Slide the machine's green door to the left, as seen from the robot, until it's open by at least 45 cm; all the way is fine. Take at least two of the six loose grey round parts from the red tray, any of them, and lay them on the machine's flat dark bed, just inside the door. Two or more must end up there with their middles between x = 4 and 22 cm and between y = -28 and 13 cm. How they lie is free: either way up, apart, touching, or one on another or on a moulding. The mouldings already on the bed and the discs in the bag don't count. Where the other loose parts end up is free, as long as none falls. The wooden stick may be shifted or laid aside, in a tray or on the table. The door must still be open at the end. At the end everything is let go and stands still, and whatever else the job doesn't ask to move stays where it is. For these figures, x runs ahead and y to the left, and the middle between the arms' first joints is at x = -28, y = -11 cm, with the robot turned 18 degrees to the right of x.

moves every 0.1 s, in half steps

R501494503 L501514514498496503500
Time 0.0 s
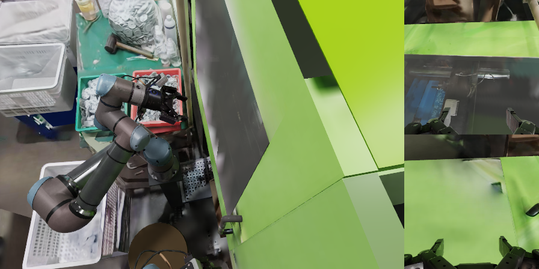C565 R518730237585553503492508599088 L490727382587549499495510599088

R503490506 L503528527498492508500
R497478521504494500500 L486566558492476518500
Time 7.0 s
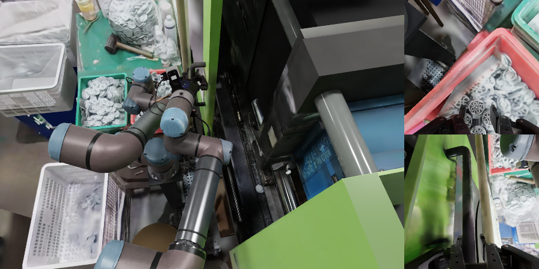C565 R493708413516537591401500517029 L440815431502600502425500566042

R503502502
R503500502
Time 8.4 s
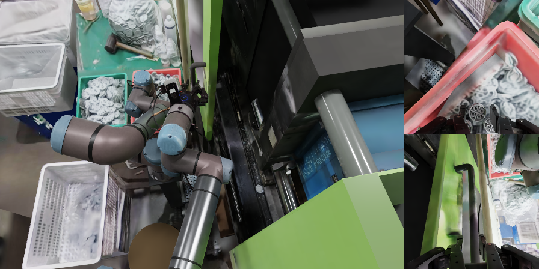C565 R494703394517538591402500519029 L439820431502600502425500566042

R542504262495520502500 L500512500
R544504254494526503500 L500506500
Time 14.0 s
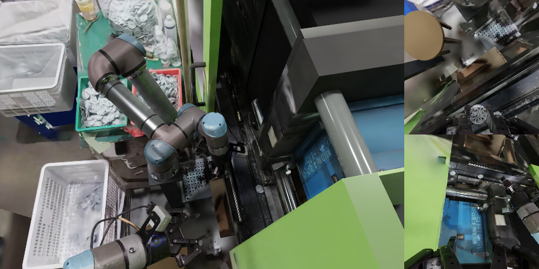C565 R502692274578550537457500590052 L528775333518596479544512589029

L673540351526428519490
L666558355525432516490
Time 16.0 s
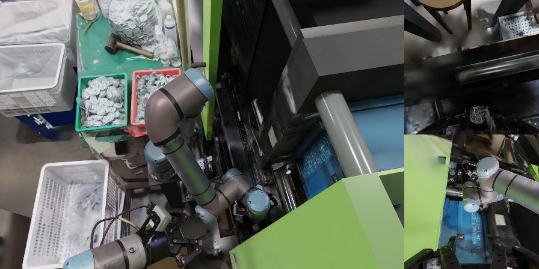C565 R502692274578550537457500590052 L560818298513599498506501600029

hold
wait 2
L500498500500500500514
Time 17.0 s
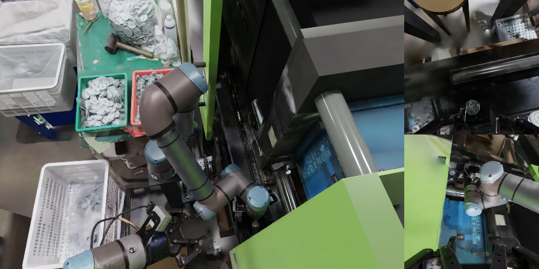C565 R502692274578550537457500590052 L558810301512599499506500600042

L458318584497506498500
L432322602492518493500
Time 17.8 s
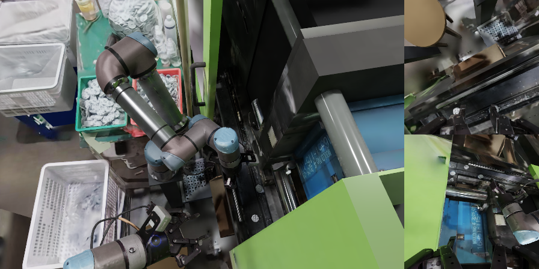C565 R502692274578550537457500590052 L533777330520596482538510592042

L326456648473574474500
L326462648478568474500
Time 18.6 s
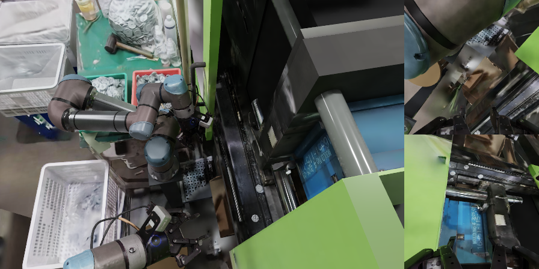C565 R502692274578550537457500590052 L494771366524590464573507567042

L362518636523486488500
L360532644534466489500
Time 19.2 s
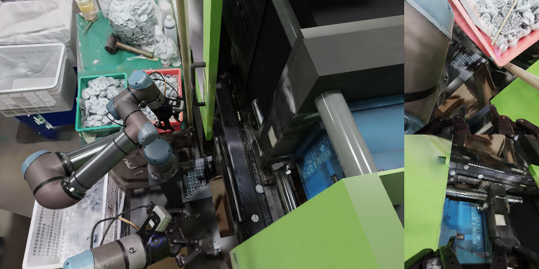C565 R502692274578550537457500590052 L470779394534594493554486583042

L360592672532416513500
L368604671516412520500
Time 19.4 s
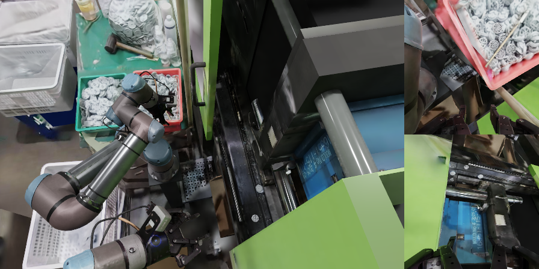C565 R502692274578550537457500590052 L462784405532594506539481590042

L373614670502410524500
L382624666486408529500
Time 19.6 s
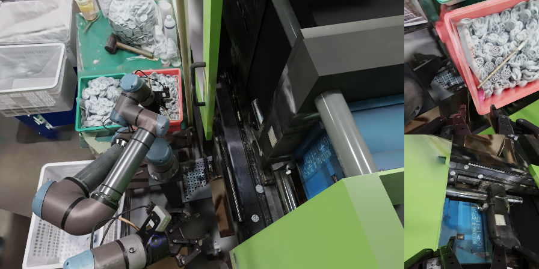C565 R502692274578550537457500590052 L455790415526596513522481596042

L391630659473406531500
L403632649466410532500
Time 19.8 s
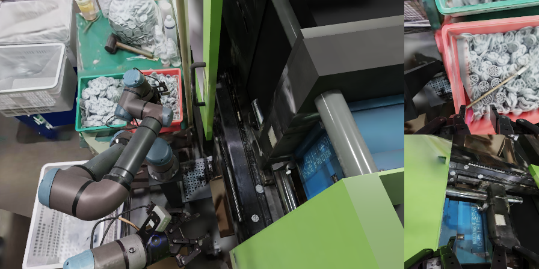C565 R502692274578550537457500590052 L448798425517598512504487599042

L411632638463414530500
L436612606471436523500
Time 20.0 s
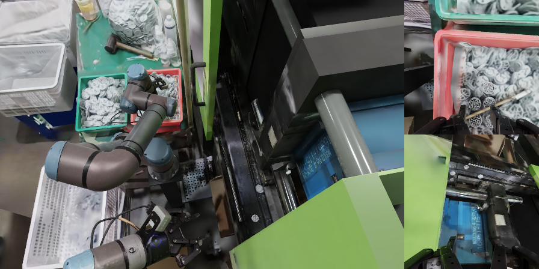C565 R502692274578550537457500590052 L443806433509599507487494599042

L455596576480454516500
L473568544488474509500
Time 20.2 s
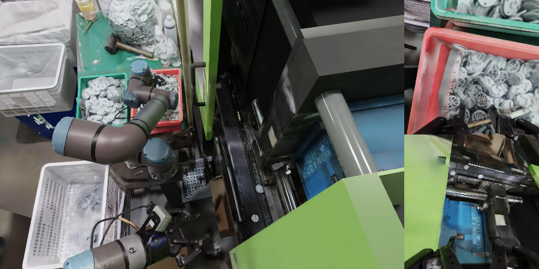C565 R502692274578550537457500590052 L440812438505600502476499597042

L486542524494486506500
L492522514498492503500
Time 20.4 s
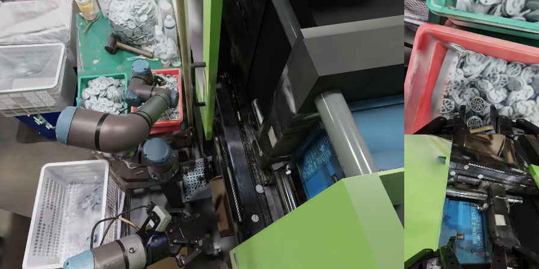C565 R502692274578550537457500590052 L439815440503600501473500596042

L496510507
L497504505
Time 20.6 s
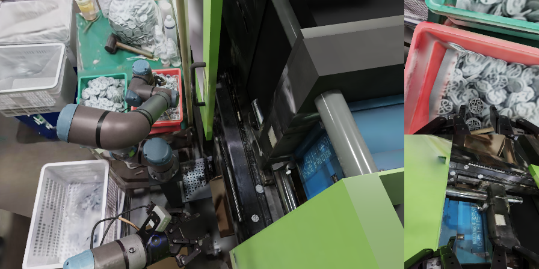C565 R502692274578550537457500590052 L439816440503600501472500596042

hold
hold
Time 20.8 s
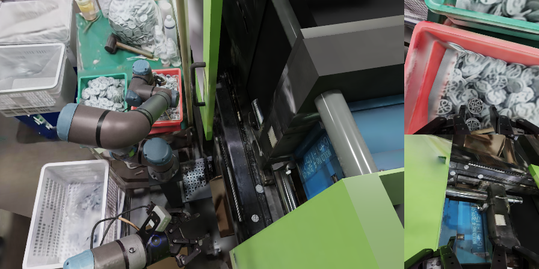C565 R502692274578550537457500590052 L439816441503600501471500596042

hold
hold
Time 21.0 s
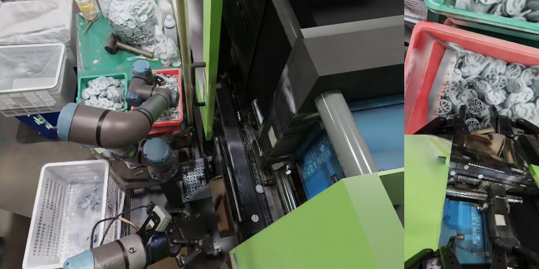C565 R502692274578550537457500590052 L438816441503600501471500596042

hold
L501512498
L499524497
L499534497
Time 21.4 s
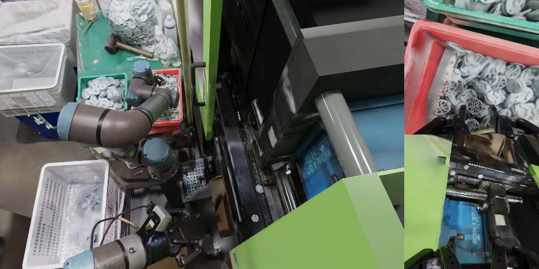C565 R502692274578550537457500590052 L438817441503600501471500596042

L498542495
L498536495
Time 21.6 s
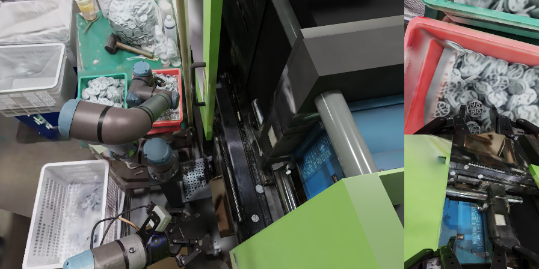C565 R502692274578550537457500590052 L438819441503600501471500596042

L498530495
L500520496
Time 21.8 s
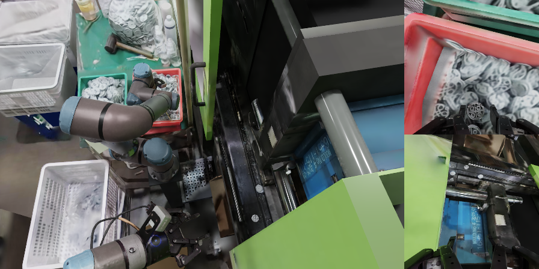C565 R502692274578550537457500590052 L438821441503600501471500596042

L499512497
L499508497
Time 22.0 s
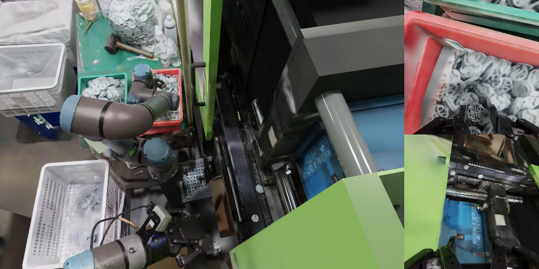C565 R502692274578550537457500590052 L438822441503600501471500596042

L499504497
L501504498498502499460
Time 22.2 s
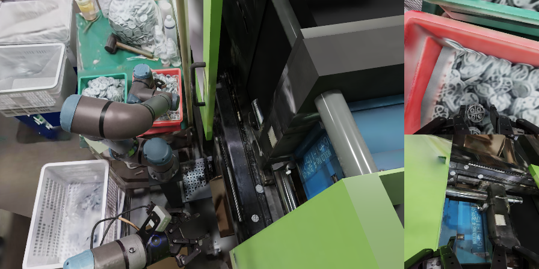C565 R502692274578550537457500590052 L438822441503600501471500596042

L501502498498502499460
L501502498498500499460
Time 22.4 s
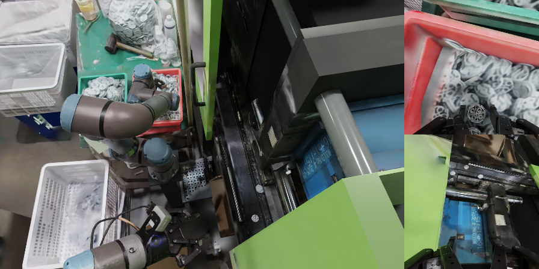C565 R502692274578550537457500590052 L438823440503600501472500596037

hold
L500498500500500500468
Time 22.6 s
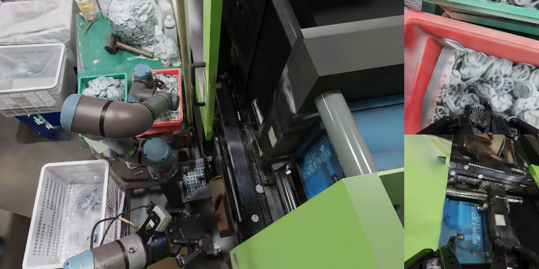C565 R502692274578550537457500590052 L438823440503600501472500596028

L502498501500500500473
L502498501500500500473
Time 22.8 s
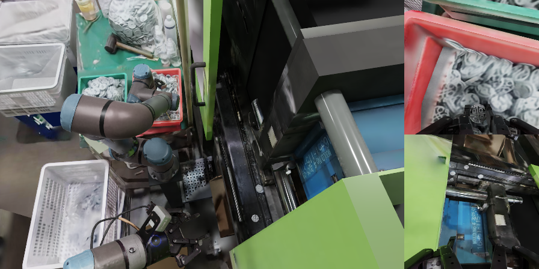C565 R502692274578550537457500590052 L438823440503600500472500596028

L500480500500500500473
L500462500
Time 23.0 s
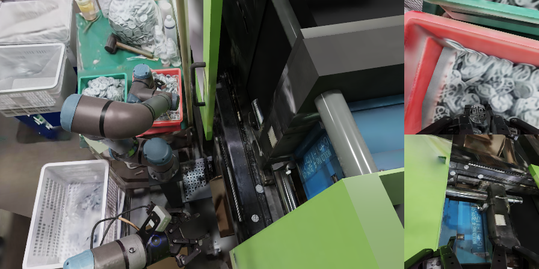C565 R502692274578550537457500590052 L438822440503600500472501596028

L514424478507514495490
L526392457514530492490
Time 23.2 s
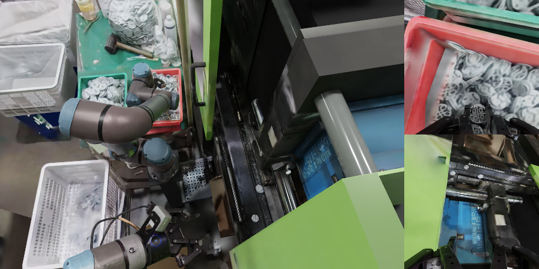C565 R502692274578550537457500590052 L439819439504600501473500596028

L544372421524552486490
L560360394533570482490
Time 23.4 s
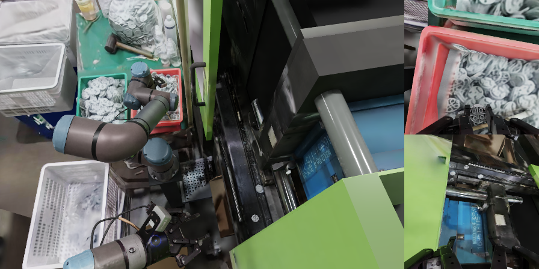C565 R502692274578550537457500590052 L441811436506600505482497598028

L572360366534582480490
L581362351533588477490
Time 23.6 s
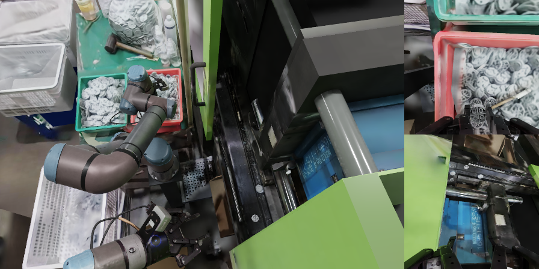C565 R502692274578550537457500590052 L445802428512599510498490599028

L592372340521590475490
L600380334512590475490
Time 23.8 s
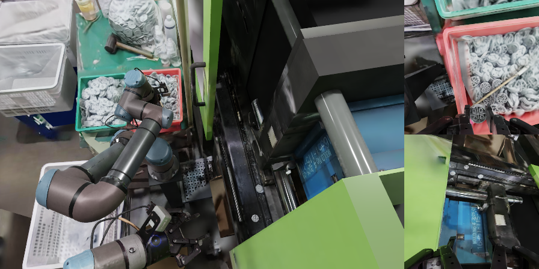C565 R502692274578550537457500590052 L451794419519597513516484597028

L609390330496588475490
L616394326483586477490
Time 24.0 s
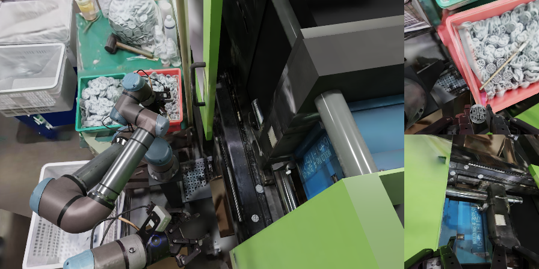C565 R502692274578550537457500590052 L458787409526596509533483593028

L622404323470584481490
L626412321459582484490
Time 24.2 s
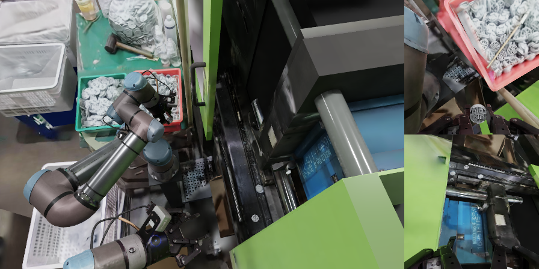C565 R502692274578550537457500590052 L466781399531595498548486586028

L629422322454574488490
L631428323452566491490
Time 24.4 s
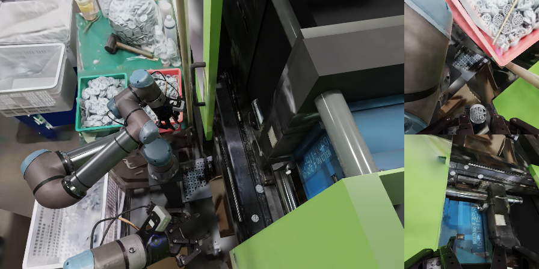C565 R502692274578550537457500590052 L474777389532593484562492578028

L631440331458552497490
L630450337463540500490
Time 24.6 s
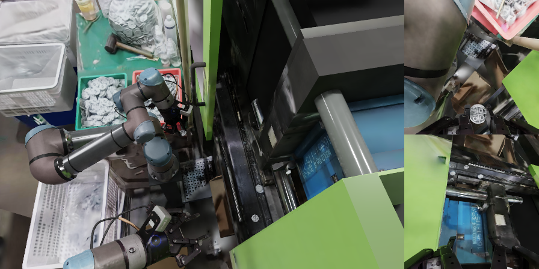C565 R502692274578550537457500590052 L482773379531591472570498571028

L633460345470526504490
L632468349478514506490
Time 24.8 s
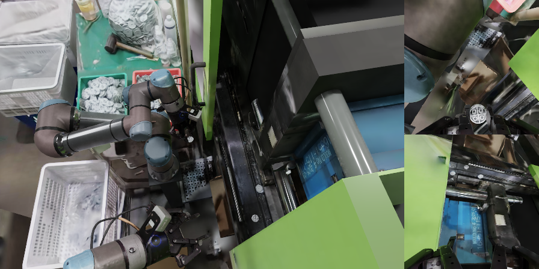C565 R502692274578550537457500590052 L490770370528589464575503566028

L640482349485500510490
L648490347493488512490
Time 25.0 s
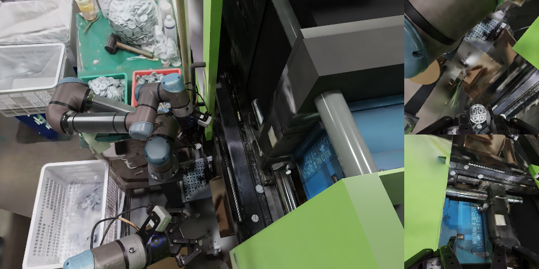C565 R502692274578550537457500590052 L499769361526588461576506565028

L658500345502472517490
L664506342510460519490
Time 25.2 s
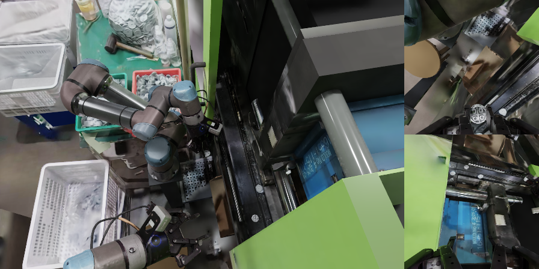C565 R502692274578550537457500590052 L508769353524589462572509568028

L670514343517448523490
L672518344523440524490
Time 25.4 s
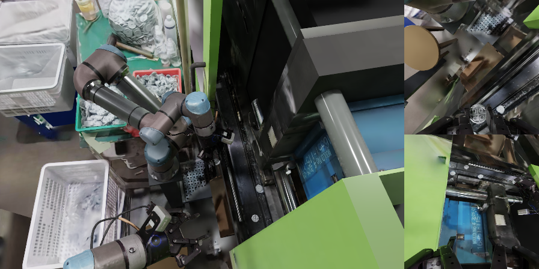C565 R502692274578550537457500590052 L518770344523592468565510576028

L676524346529434526490
L676528349531430527490
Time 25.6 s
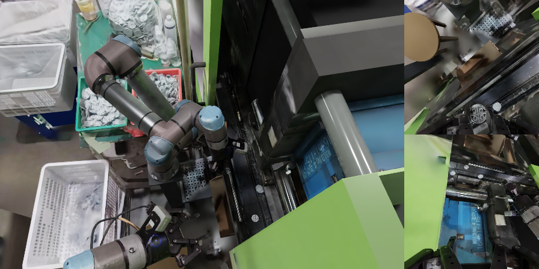C565 R502692274578550537457500590052 L529771335522595476553509584028

L670550357531432527490
L662570362530434524490
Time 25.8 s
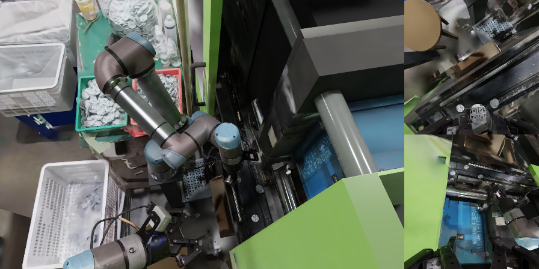C565 R502692274578550537457500590052 L539773326519597485540506591028

L635604385523448520490
L609630407519460515490
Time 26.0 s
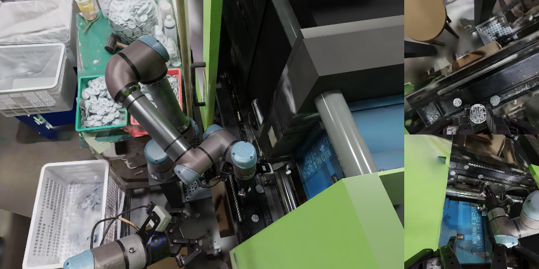C565 R502692274578550537457500590052 L548778319515599493528502596028

L578648434513474510490
L553658454507484504490
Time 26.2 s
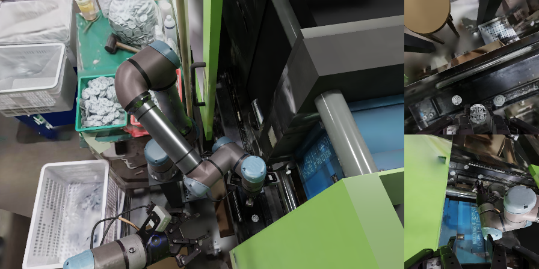C565 R502692274578550537457500590052 L553787314513599497522500597028

L535662469503492502490
L523666479
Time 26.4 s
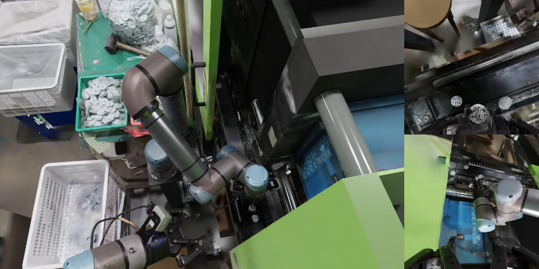C565 R502692274578550537457500590052 L556797312513599498520499598028

L517648486
L513630489
